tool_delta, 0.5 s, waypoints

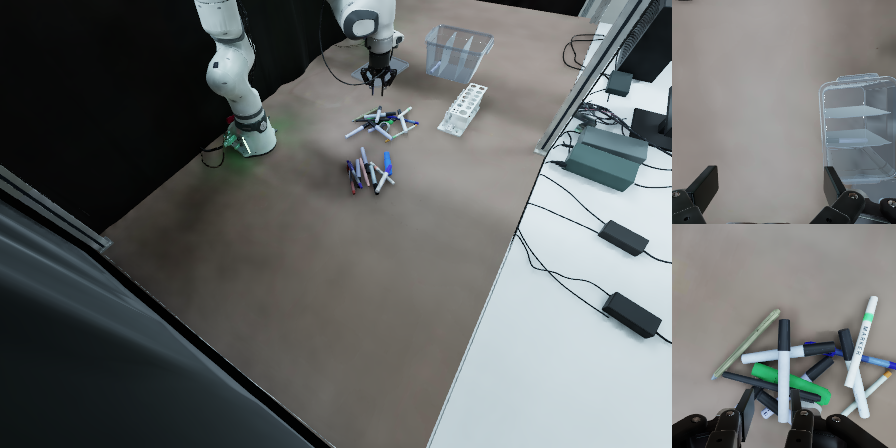R 126 721 1108, 1 100 1, 98 -1 -19, 34. L 670 384 1560, 3 100 6, -61 7 -79, 88. Camera 862, -5 83 55, 100 6 0

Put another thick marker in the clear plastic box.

R506511507501498502501
